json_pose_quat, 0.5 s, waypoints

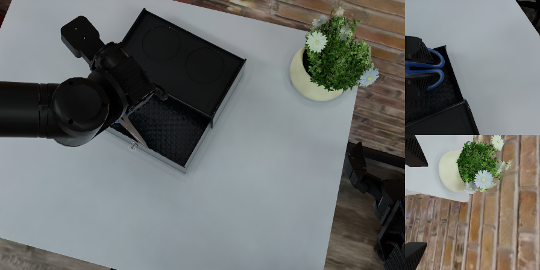R 478 -218 130, 81 15 -57, 17 -98 -2, 108. L 413 310 100, 1 29 -96, 85 -51 -15, 20. Camera 157 37 1010, 26 8 -96, 30 -95 0
{"right": {"position": [0.478, -0.218, 0.130], "rotation": [0.048, -0.882, -0.073, -0.463], "gripper": 0.108}, "left": {"position": [0.413, 0.310, 0.100], "rotation": [0.127, -0.865, -0.480, -0.075], "gripper": 0.020}}

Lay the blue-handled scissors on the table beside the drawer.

{"left": {"position": [0.409, 0.432, 0.088], "rotation": [0.110, -0.938, -0.313, -0.099], "gripper": 0.000}}
